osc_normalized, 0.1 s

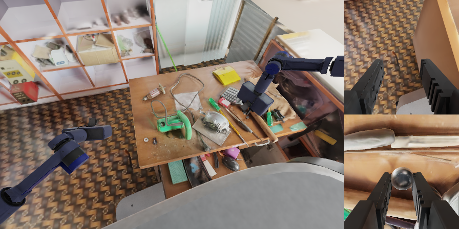R 352 -572 66, -1 -1 -100, 98 17 -1, 17. L 493 138 112, 55 -18 -82, -31 -95 0, 31. Base. Head -22 56. Camera 43 -29 765, 52 -21 -83, -38 -93 0

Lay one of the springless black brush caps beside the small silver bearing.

[0.066, 0.039, 0.129, -0.002, 0.005, -0.052, 1.00, 0.000, 0.000, 0.000, 0.000, 0.000, 0.000, 0.25, 0.000, 0.000, 0.000, 0.000, 0.000]
